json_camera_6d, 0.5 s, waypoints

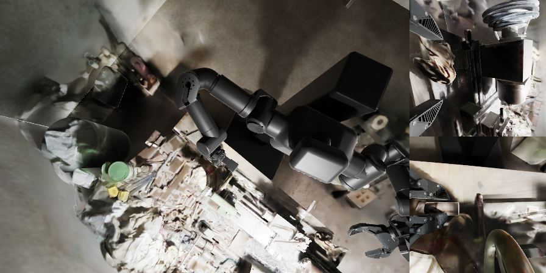R 93 147 1137, 24 31 92, -62 78 -10, 27. L 672 494 887, -63 58 52, -63 -77 10, 108. Camera 1176, 1 -14 -99
{"right": {"position": [0.093, 0.147, 1.137], "rotation": [0.746, 0.551, -0.373, -0.623, 0.776, -0.099], "gripper": 0.027}, "left": {"position": [0.672, 0.494, 0.887], "rotation": [-0.455, 0.265, -0.850, -0.628, -0.772, 0.095], "gripper": 0.108}}

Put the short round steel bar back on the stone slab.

{"right": {"position": [0.070, 0.123, 1.116], "rotation": [0.796, 0.484, -0.363, -0.553, 0.826, -0.112], "gripper": 0.014}, "left": {"position": [0.672, 0.494, 0.887], "rotation": [-0.455, 0.265, -0.850, -0.628, -0.772, 0.095], "gripper": 0.108}}
